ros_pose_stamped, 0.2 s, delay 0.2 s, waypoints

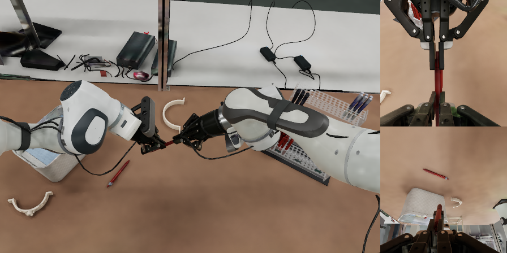R 490 -52 298, -2 76 -64, -100 -3 0, 9. L 489 -1 267, 2 -64 -77, -100 -2 -1, 8. Camera -10 -6 1097, 57 -9 -82, -3 -100 9
right_pose: {position: {x: 0.4904, y: -0.0523, z: 0.2977}, orientation: {x: -0.650, y: 0.632, z: 0.302, w: 0.295}}
right_gripper: {position: 0.0088}
left_pose: {position: {x: 0.4892, y: -0.0013, z: 0.2669}, orientation: {x: 0.672, y: -0.658, z: 0.245, w: 0.236}}
left_gripper: {position: 0.0085}

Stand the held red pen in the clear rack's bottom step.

right_pose: {position: {x: 0.4913, y: -0.0542, z: 0.2978}, orientation: {x: -0.651, y: 0.630, z: 0.304, w: 0.294}}
right_gripper: {position: 0.0000}
left_pose: {position: {x: 0.4903, y: 0.0071, z: 0.2705}, orientation: {x: 0.675, y: -0.654, z: 0.244, w: 0.238}}
left_gripper: {position: 0.0251}
